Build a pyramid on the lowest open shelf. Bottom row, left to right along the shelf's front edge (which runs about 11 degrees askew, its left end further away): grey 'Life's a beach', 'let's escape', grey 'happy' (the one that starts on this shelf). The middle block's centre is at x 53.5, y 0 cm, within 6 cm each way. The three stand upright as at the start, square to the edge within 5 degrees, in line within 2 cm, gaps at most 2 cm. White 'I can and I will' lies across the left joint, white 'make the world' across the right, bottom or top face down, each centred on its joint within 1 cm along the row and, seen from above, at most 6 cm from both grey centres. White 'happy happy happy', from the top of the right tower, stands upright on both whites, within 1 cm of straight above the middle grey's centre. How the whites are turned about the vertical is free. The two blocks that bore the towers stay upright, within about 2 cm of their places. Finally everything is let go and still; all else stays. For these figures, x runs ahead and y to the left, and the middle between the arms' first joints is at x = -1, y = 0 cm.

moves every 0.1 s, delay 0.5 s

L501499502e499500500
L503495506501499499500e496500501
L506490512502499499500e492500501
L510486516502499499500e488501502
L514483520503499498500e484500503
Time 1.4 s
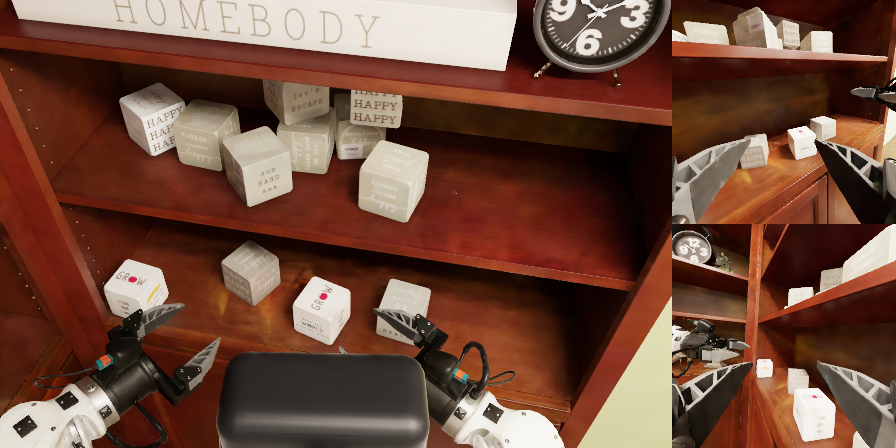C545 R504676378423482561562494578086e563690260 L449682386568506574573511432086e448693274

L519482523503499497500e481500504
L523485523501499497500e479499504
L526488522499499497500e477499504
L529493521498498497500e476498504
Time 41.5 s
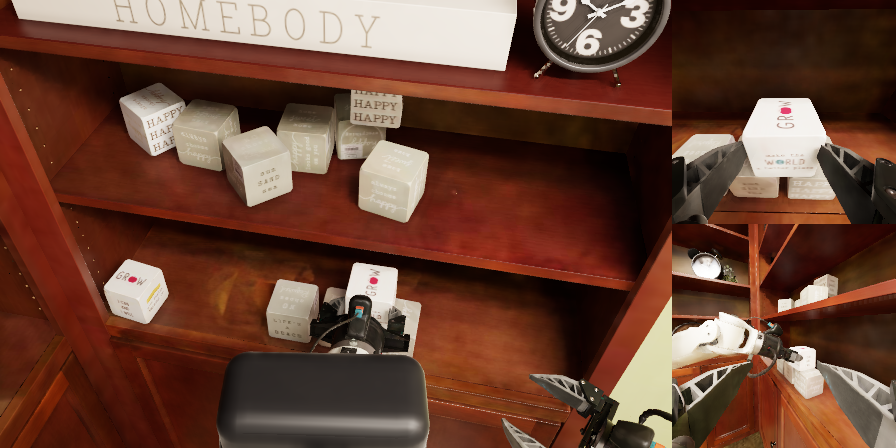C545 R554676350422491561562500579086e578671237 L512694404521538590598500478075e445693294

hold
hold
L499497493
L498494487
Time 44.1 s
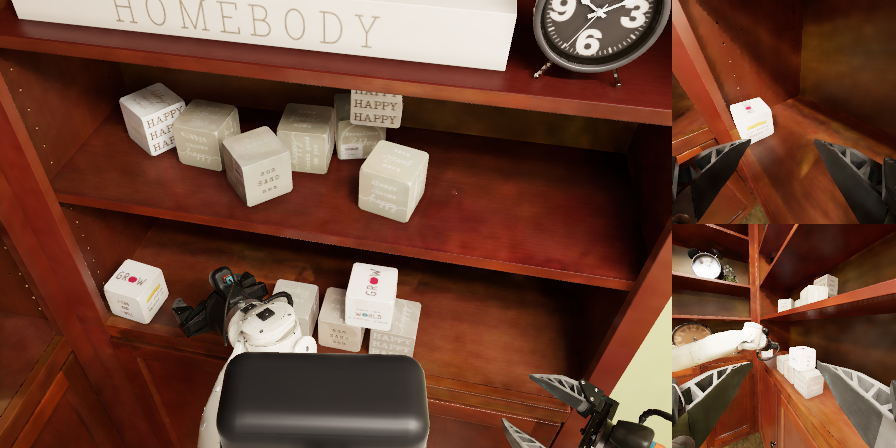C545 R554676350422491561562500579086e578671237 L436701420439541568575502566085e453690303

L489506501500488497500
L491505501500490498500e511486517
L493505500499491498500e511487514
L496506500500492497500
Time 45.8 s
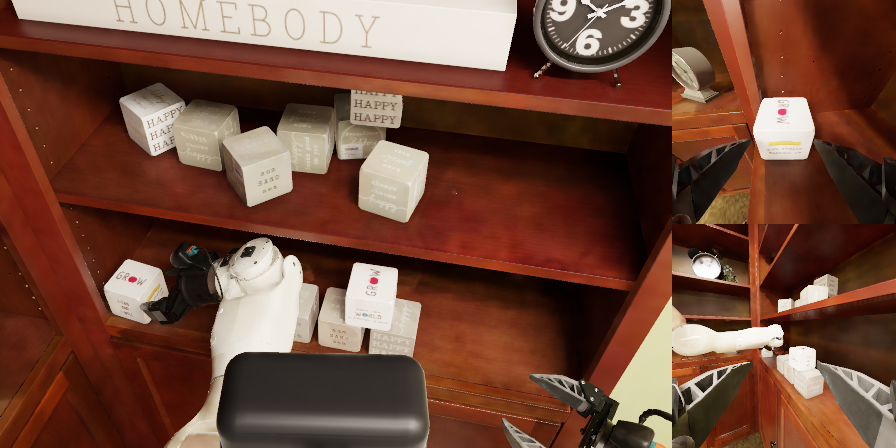C545 R554676350422491561562500579086e578671237 L415709426418548531536500593085e460676327

L498500501501500500488e505499500
L500502500500500500488
L500500500500500500488
hold
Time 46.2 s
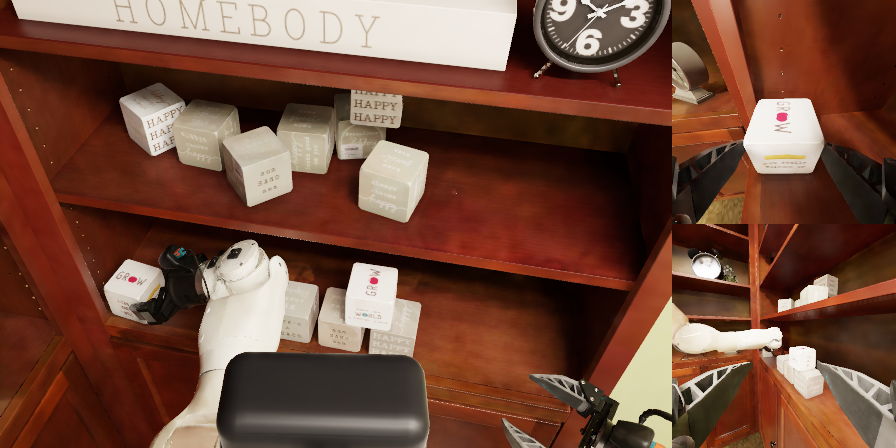C545 R554676350422491561562500579086e578671237 L411712427418548531536501593080e458675329

hold
hold
hold
L501495500499501500490
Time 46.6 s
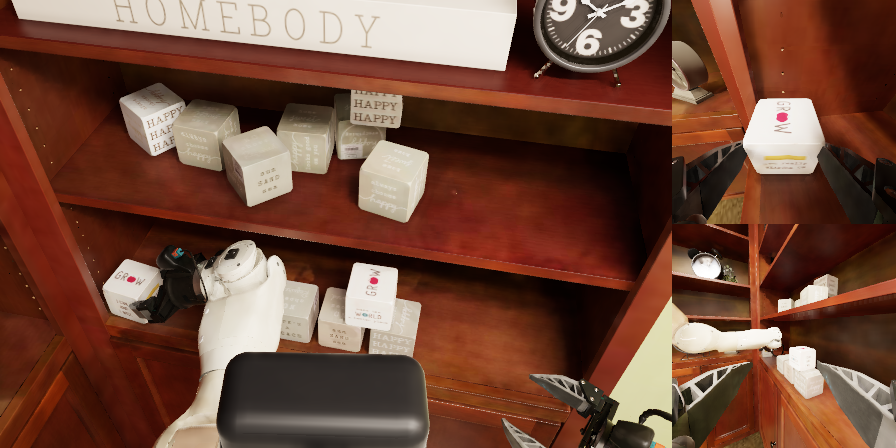C545 R554676350422491561562500579086e578671237 L411712427418548531536500593076e459675329

L502489500499503500490
L505487501501507501490
L509489502501511502490
L513490500500514502490
L515488500500516502490
L518486499500518502490
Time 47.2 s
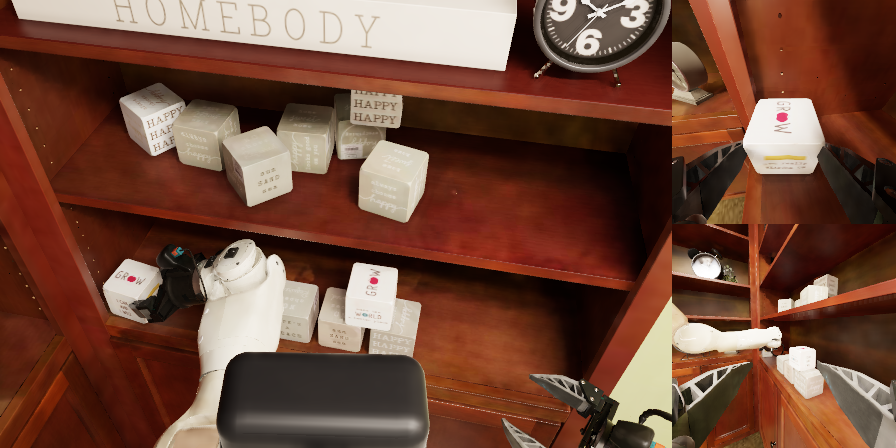C545 R554676350422491561562500579086e578671237 L411711427419549532537501593076e459676328

L520485498500520502490
L524483495501521502490
L526483493502521502490
L533482490503521502490
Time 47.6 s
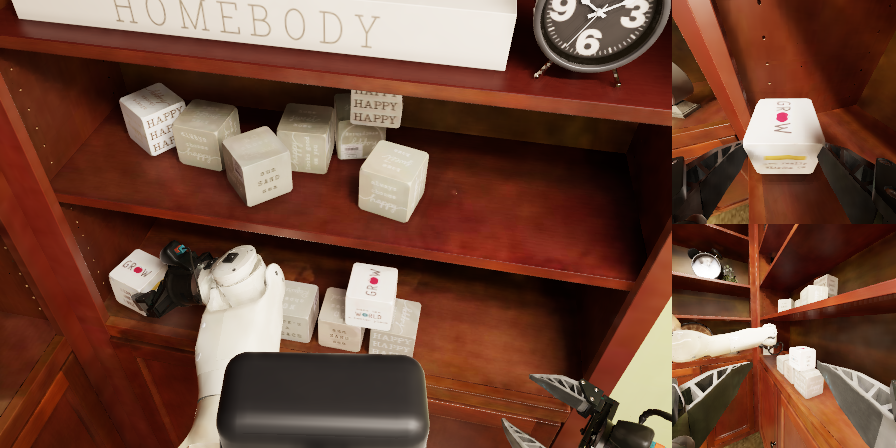C545 R554676350422491561562500579086e578671237 L416706428426547548555502583076e458683319

L538481487503521501490
L546481483503521500490
L549480480503521499490
L555482478503521499490
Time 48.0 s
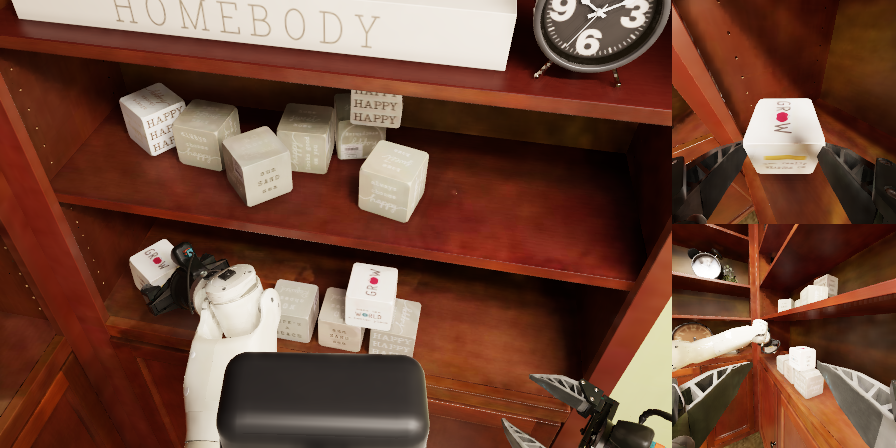C545 R554676350422491561562500579086e578671237 L425700426441546566576503565076e455688308

L555483477503520499490e480503478
L558489478502521498490e479501483
L558490480502521499490
L556497487499520500490
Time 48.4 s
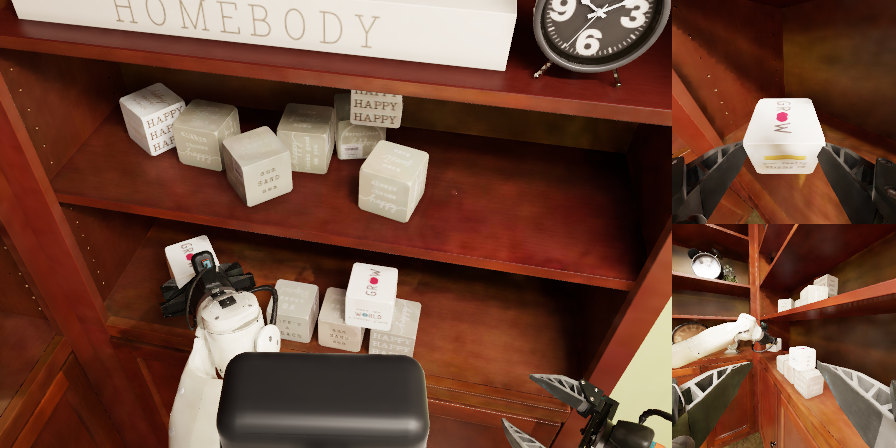C545 R554676350422491561562500579086e578671237 L442693420464543583592502539076e448693296

L552501494497520500490
L539503502497516501490
L527505508496511502490e488496523
L518505509496508502490e488496524
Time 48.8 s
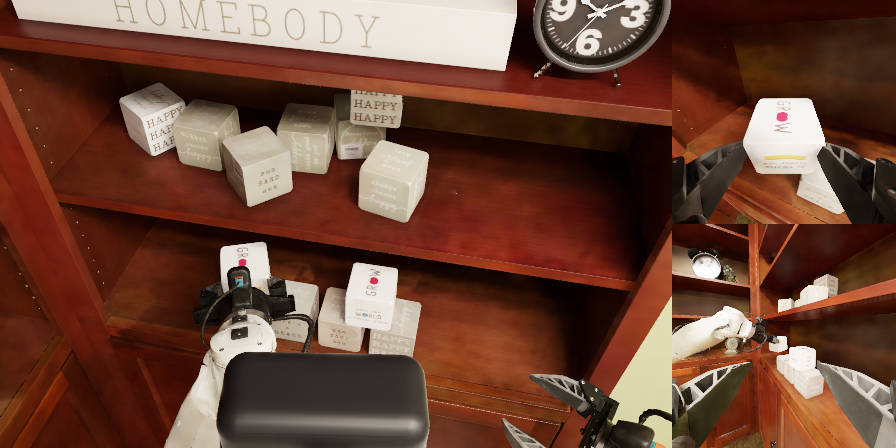C545 R554676350422491561562500579086e578671237 L465687411492541591599498510076e441694288

L511503510498506502490
L505502506499503501490
L502500502
hold
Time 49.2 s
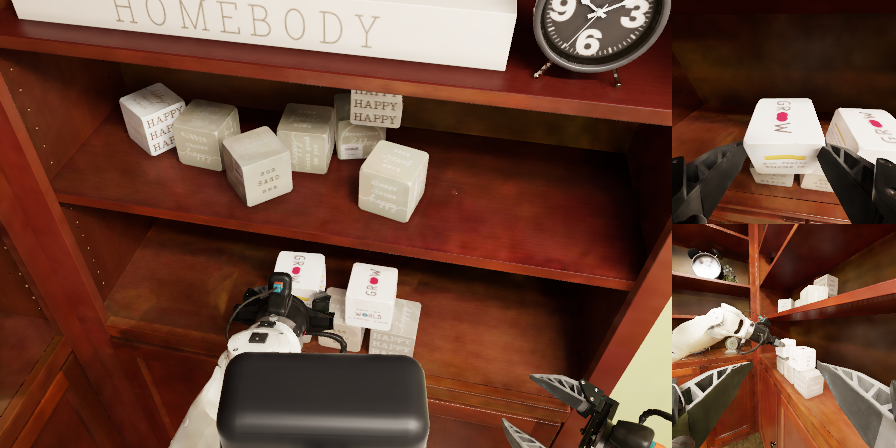C545 R554676350422491561562500579086e578671237 L484689408515545588599499484076e437693290

hold
hold
hold
hold
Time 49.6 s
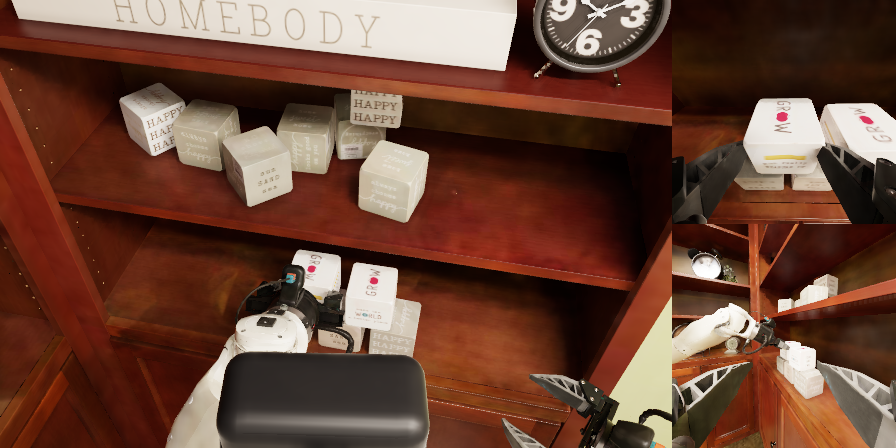C545 R554676350422491561562500579086e578671237 L488690410520549585597500477076e435692296

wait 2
L501502499
L503505497
L502507497
L501507498e490498501
L499505499e488497504
L499503500
L499501500500500500514
L499501500500500500505
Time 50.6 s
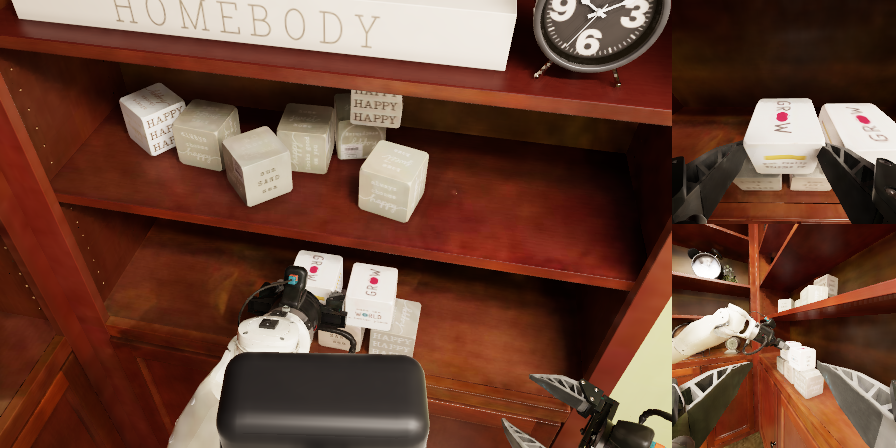C545 R554676350422491561562500579086e578671237 L489691410520548585597500477076e435692296

Le492498504
Le493498504
hold
hold
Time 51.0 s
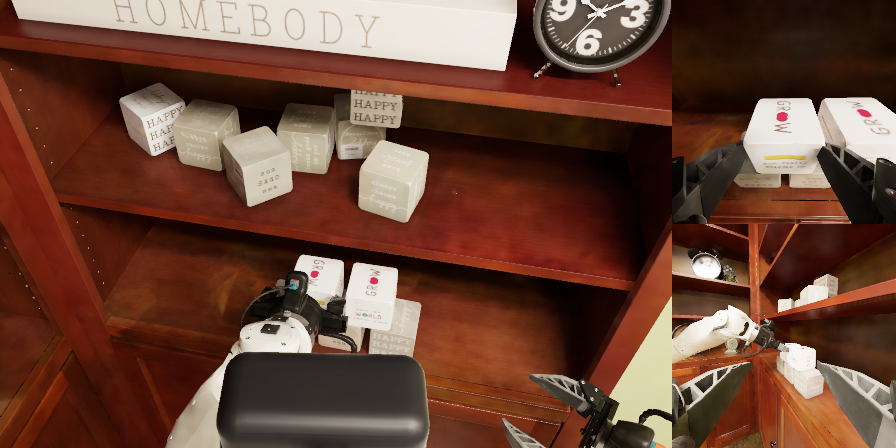C545 R554676350422491561562500579086e578671237 L489693409520548585597500477077e432691297

hold
hold
hold
hold
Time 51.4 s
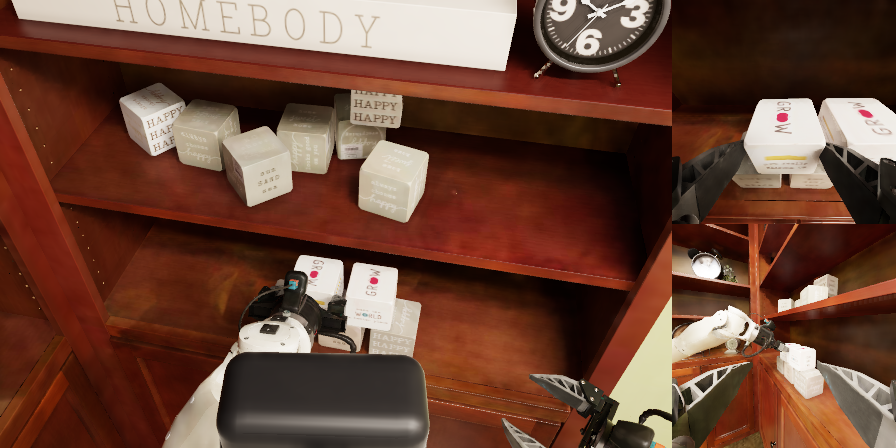C545 R554676350422491561562500579086e578671237 L489692409520548585597500477080e430691298

hold
hold
L499496494
L498492487
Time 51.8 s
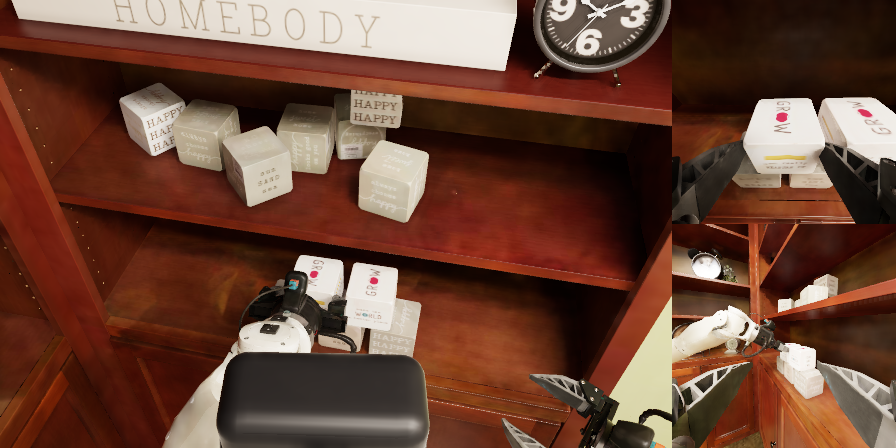C545 R554676350422491561562500579086e578671237 L489693409520548585597500477080e430691297

L497488480
L495487478e488499491
L498478477502500499500e487498493
L502471477505500499500
L510457478509500498505
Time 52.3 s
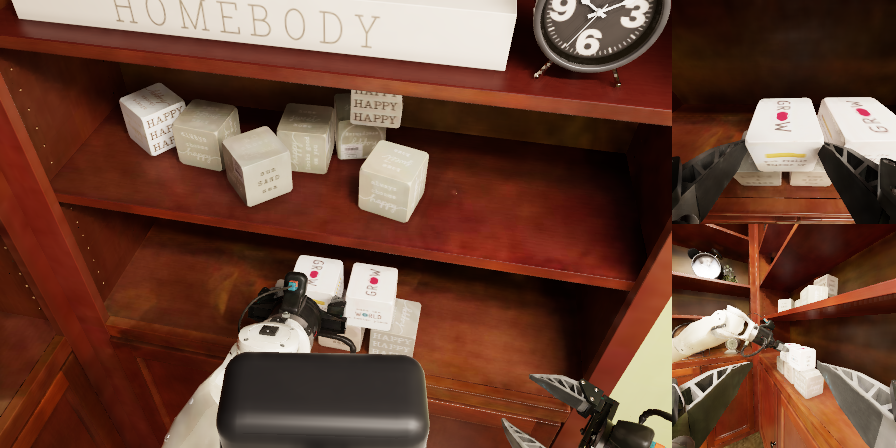C545 R554676350422491561562500579086e578671237 L489691407520548585597500477080e429691296

L513446479511499497505
L517438483513500495500e505499514
L517436487514500495500e503497523
L516435495516500496500
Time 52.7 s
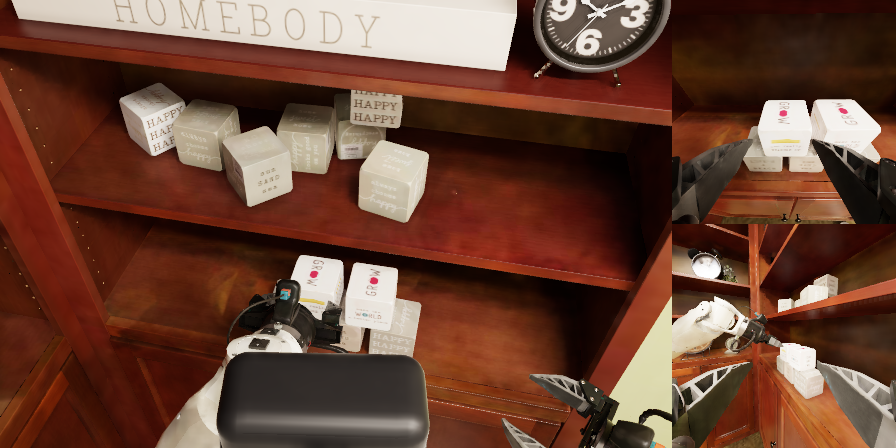C545 R554676350422491561562500579086e578671237 L487682398520545587598499478080e427691293

L516434501516500494500
L515437514514500495500
L516440524512500496500e519483551
L517449538509499499500e517476556
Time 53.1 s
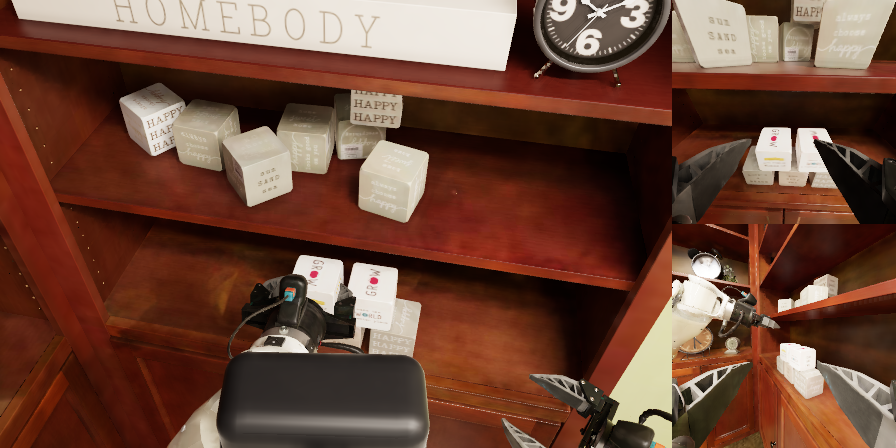C545 R554676350422491561562500579086e578671237 L492663391520531593598498480085e430691295

L518454546508498500500
L518464550505498501500
L517471551503498503500
L514480543502498503500e507469535
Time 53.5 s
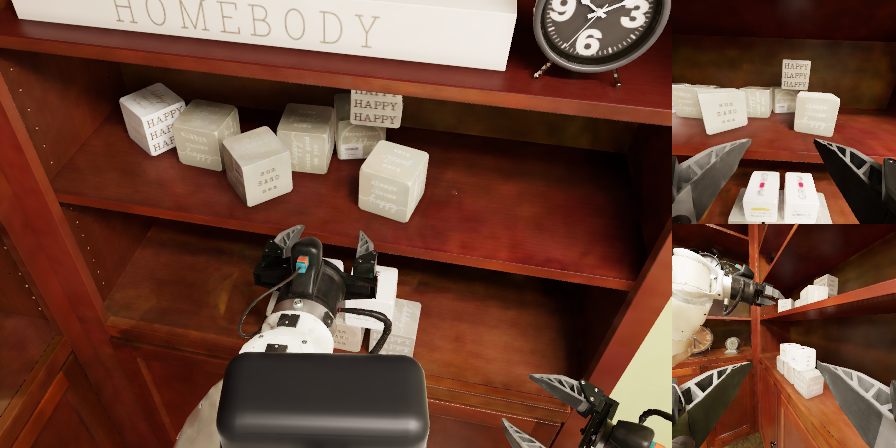C545 R554676350422491561562500579086e578671237 L498637394521511597598495479085e437688308

L511486533501498502500e503473527
L506493517
L503496504
L502499499
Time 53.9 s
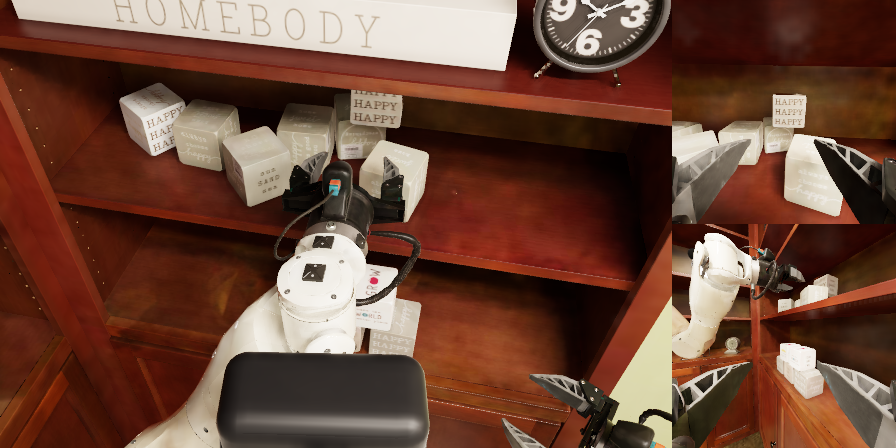C545 R554676350422491561562500579086e578671237 L506622412520502598598497480085e444678327

hold
hold
hold
L503500512
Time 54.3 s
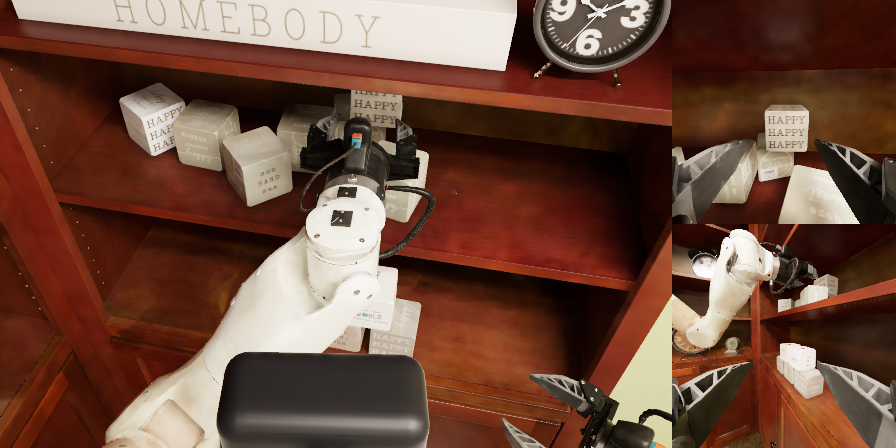C545 R554676350422491561562500579086e578671237 L510617423517502599599500483085e446669337

L505500523
L504500530
L504499532
L503499526
L502499519
L502499512e498491506
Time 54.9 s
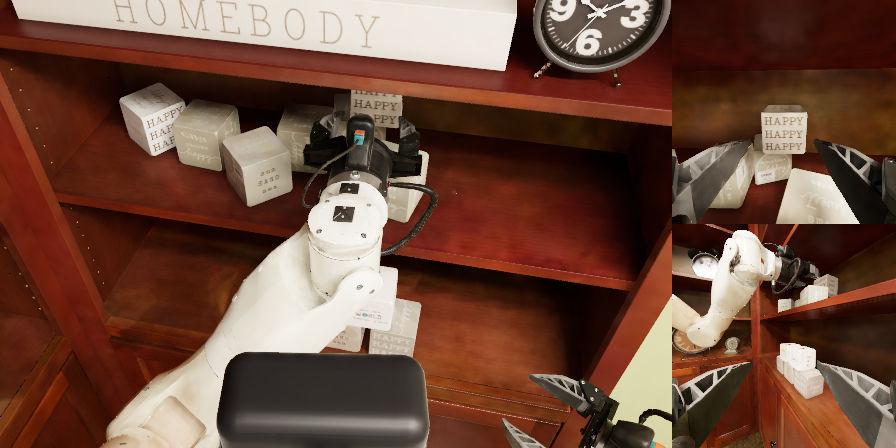C545 R554676350422491561562500579086e578671237 L512617426518502598598500482085e447668338

L501500508e497493505
L499500505500500501478
L498500503500500500478
L499500501500500500488
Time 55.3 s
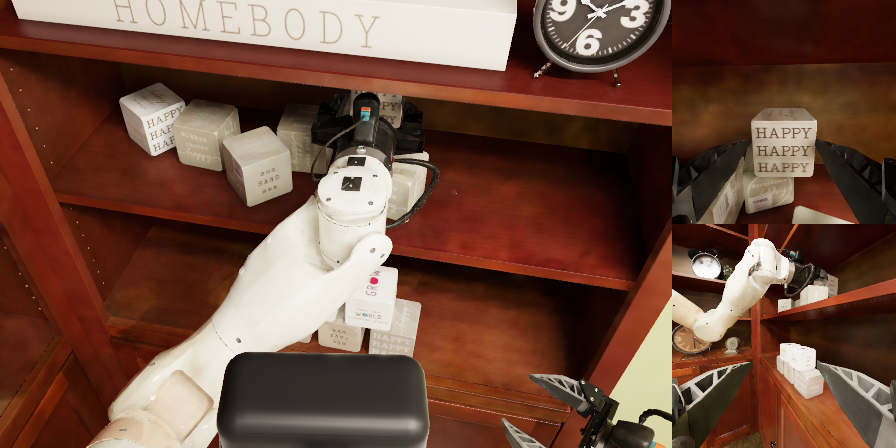C545 R554676350422491561562500579086e578671237 L514617438518502598598500482085e448663342

L499500501500500500491
L499500501500500500490
L499500501500500500490
hold
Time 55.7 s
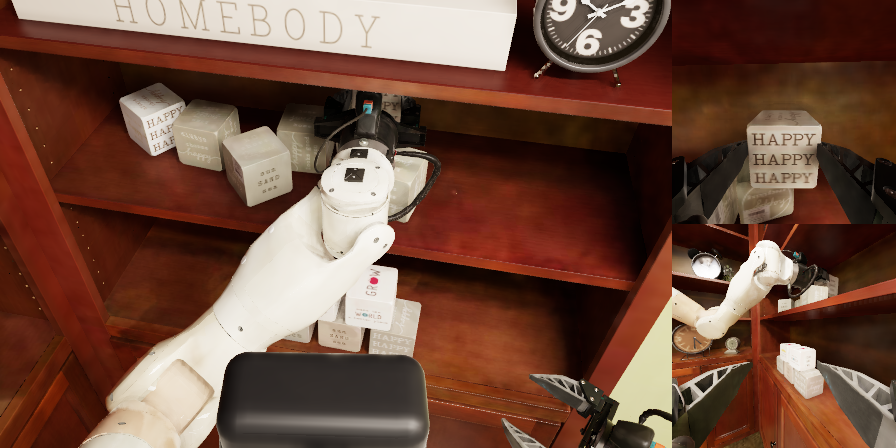C545 R554676350422491561562500579086e578671237 L514617440518502598598500482074e447661343

hold
L498494497502500499490
L497489494503500499490
L494486480509499497490
L490487468514499495490
L488494454518501494490
L485496446521501494490
L483503440520501495490
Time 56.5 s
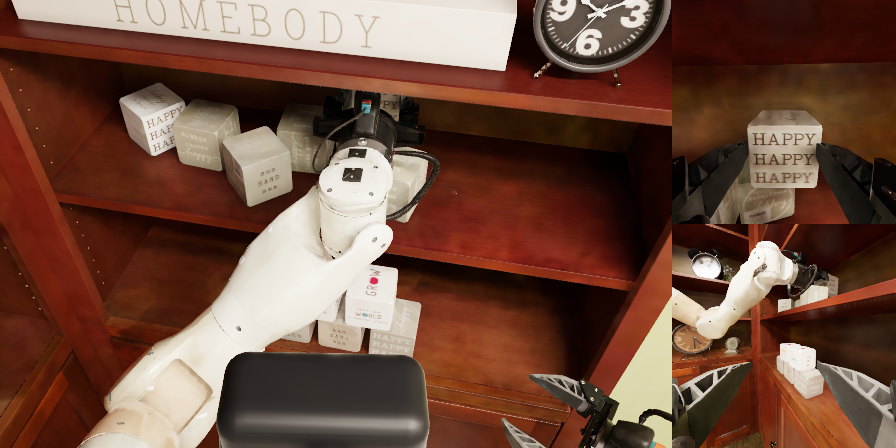C545 R554676350422491561562500579086e578671237 L514616440518500598598500482074e446662342

L482507437519502495490
L482516439514503496490
L482523441509503498490e465517455
L482532446503502500490e465513452
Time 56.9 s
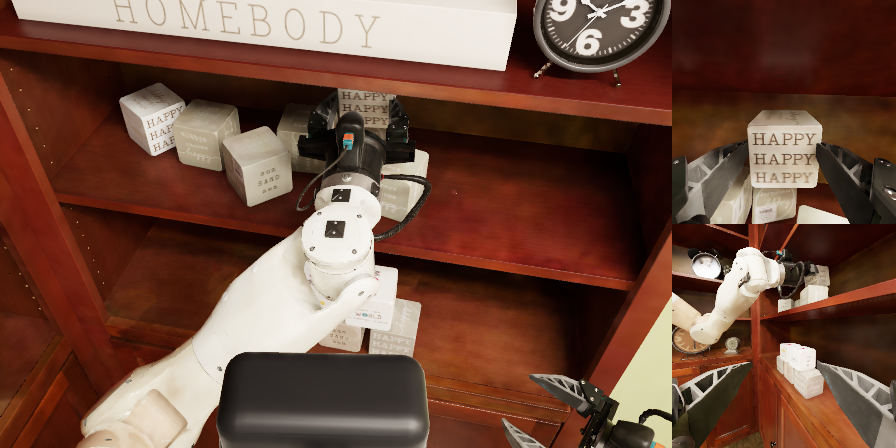C545 R554676350422491561562500579086e578671237 L508610426516476596598495482074e437668337

L482540450498502501490
L484548456493502503490
L485553461489502505490
L488558469485503507490
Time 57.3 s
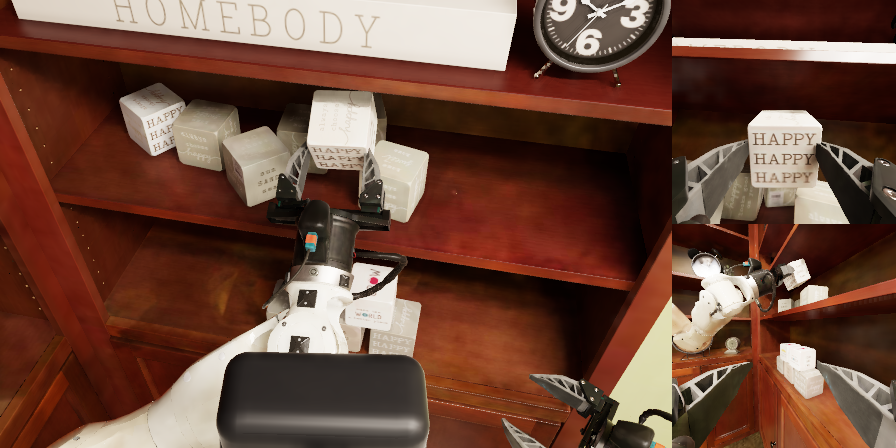C545 R554676350422491561562500579086e578671237 L499613401515452586597492478074e421676323

L490560475483503507490
L495557487483502507490
L500553497484501506490
L507540514488500504490e509509496
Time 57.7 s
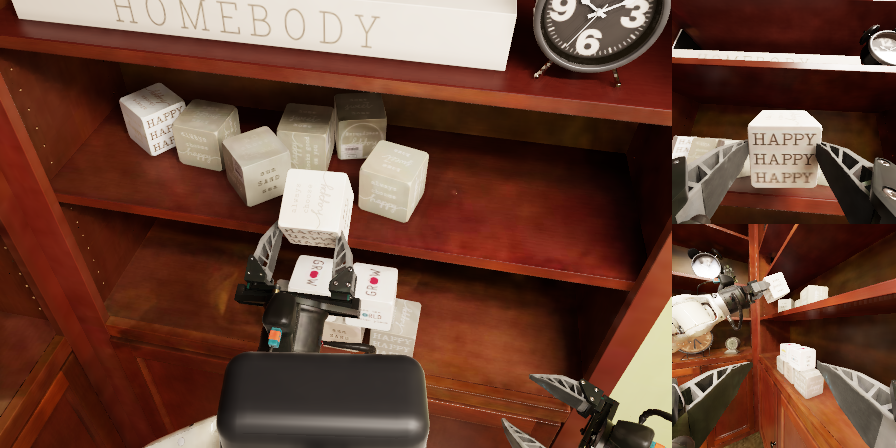C545 R554676350422491561562500579086e578671237 L490633381519458589597495477074e404677304

L513533527490500503490e519517505
L518521544493498500490
L522514555495498499490
L520506553496498500490
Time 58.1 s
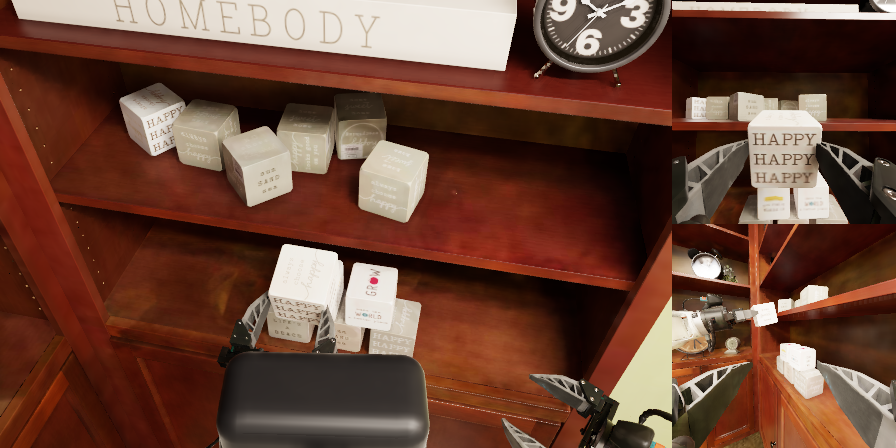C545 R554676350422491561562500579086e578671237 L487654375525480595597500474074e396673294

L516504547496498501490
L512501535497498500490
L507500525498499500490
L504499512
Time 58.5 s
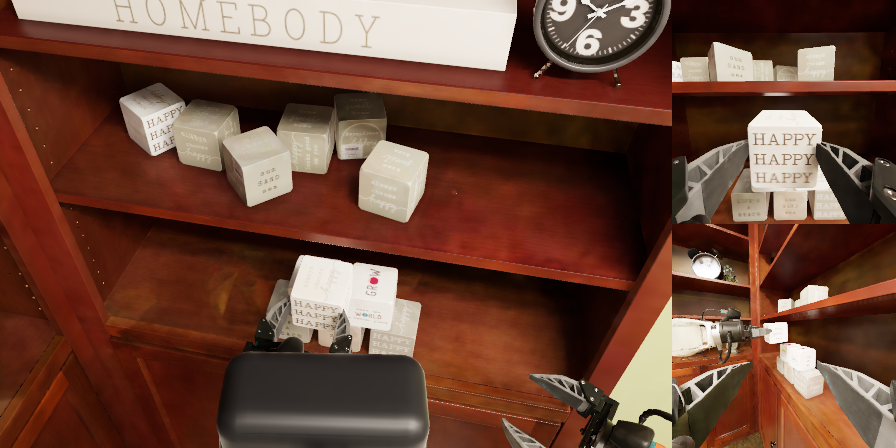C545 R554676350422491561562500579086e578671237 L495669391525496597597500475074e405680299

L501497504
L502498500
L501498500
hold
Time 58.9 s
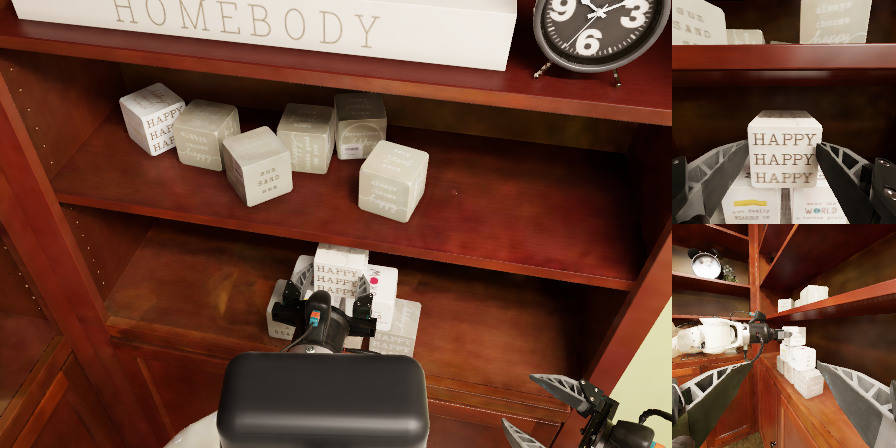C545 R554676350422491561562500579086e578671237 L500672405523502597597500477074e415683307

hold
hold
L501502500
L501505499
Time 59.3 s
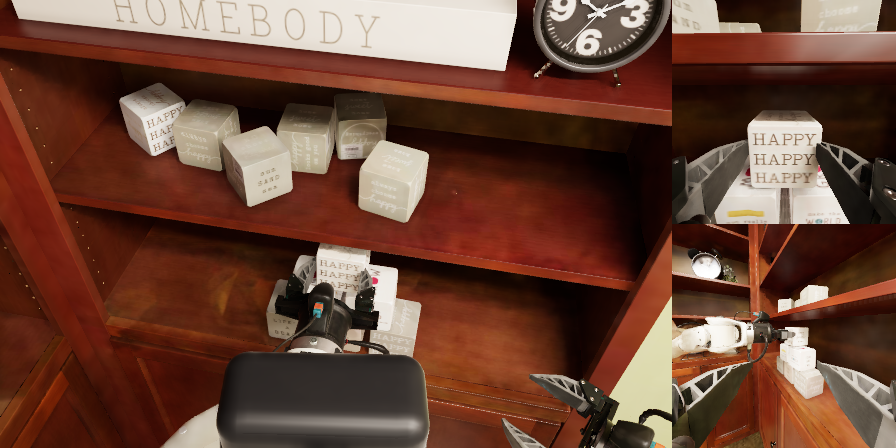C545 R554676350422491561562500579086e578671237 L501672407523502597597500477074e417683309

L501507499
L501508498
L501507499
L501506499
L500504499499500500514
L500503499499500500513
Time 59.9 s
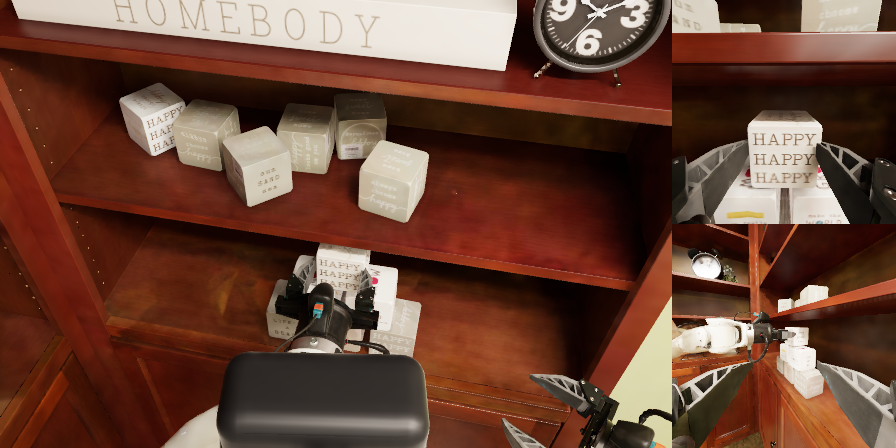C545 R554676350422491561562500579086e578671237 L501672407523501597597500477074e417683309

L501503499499500500509
L501503499
L500504499
L500503499
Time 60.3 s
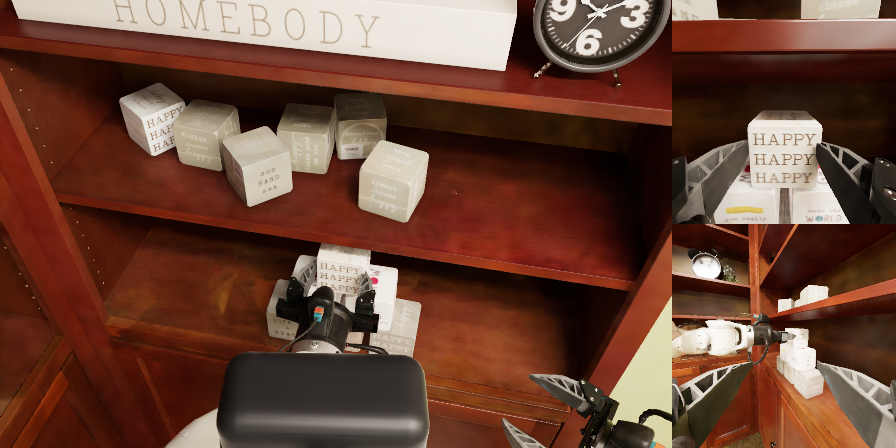C545 R554676350422491561562500579086e578671237 L501674407523501597597500477076e417683308

L500502499
hold
hold
hold
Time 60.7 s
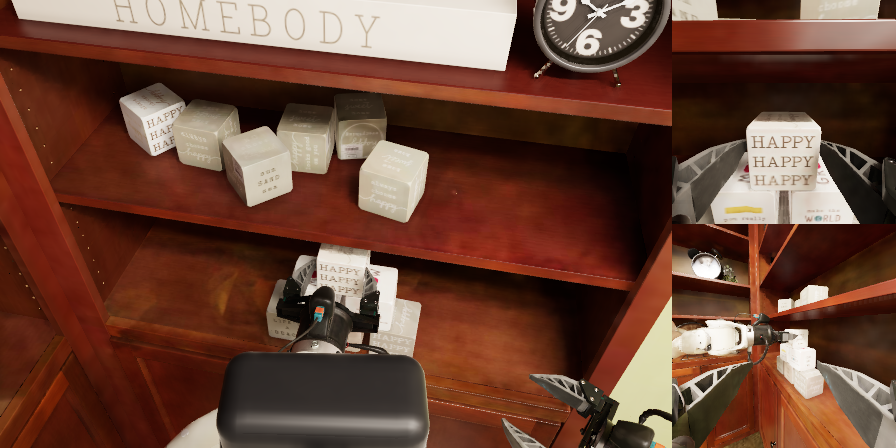C545 R554676350422491561562500579086e578671237 L501674407523502597597499477085e417683308

hold
L499500494
L497499487
L496499481
L496499478
L496499475
L495499474
L496499477
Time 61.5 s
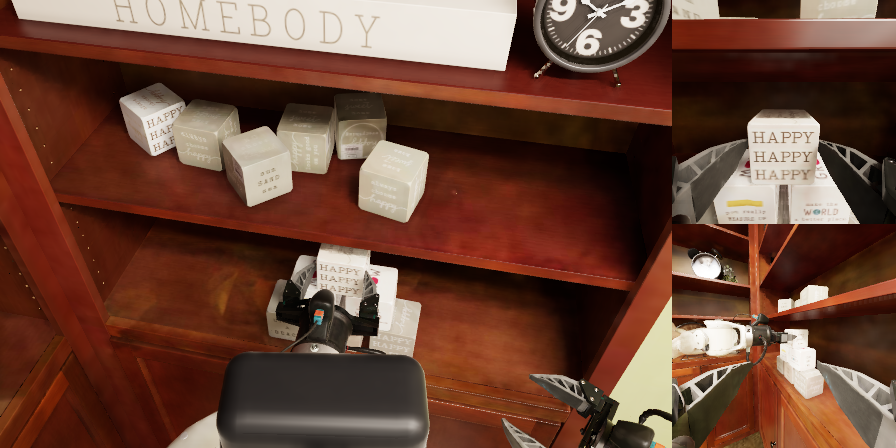C545 R554676350422491561562500579086e578671237 L500674404523502597597499477085e416683307

L497499480
L498499489
L499500497
hold
